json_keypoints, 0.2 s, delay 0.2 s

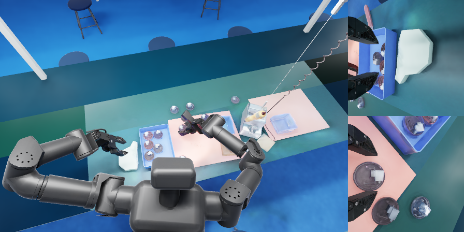R 536 -48 29, 29 48 -83, 86 -51 1, 74. L 306 286 164, 17 -47 -86, 94 35 0, 61. Camera -90 -11 1272, 50 2 -87, 8 -100 2
{"right": {"points": [500.9, -106.0, 128.4, 495.6, -24.3, 28.9, 576.3, -72.4, 29.4]}, "left": {"points": [285.3, 342.2, 267.9, 344.0, 299.6, 164.0, 267.9, 271.6, 164.2]}}

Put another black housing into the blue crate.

{"right": {"points": [501.8, -104.8, 122.7, 504.9, -28.2, 23.2, 568.2, -65.9, 23.5]}, "left": {"points": [285.3, 342.2, 267.8, 343.4, 299.3, 163.9, 268.3, 271.7, 164.1]}}
